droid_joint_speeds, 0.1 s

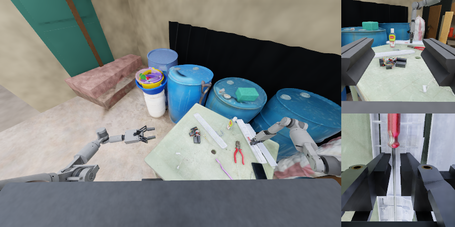R joints 106 -57 -62 -40 30 75 -34, 511 -719 22, 3 1 -100, 9 -100 0, 11. L joints 66 96 -111 -43 -90 79 116, 516 122 220, 16 -99 0, -99 -16 0, 57. Torso joints 68. Base. Camera 107 0 937, 64 0 -77, -1 -100 -1

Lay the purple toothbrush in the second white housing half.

[-0.01, 0.02, 0.00, -0.17, 0.01, 0.12, 0.05, 0.83, 0.00, 0.00, 0.00, 0.00, 0.00, 0.00, 0.00, 0.21, 0.000, 0.000, 0.000, 0.00]
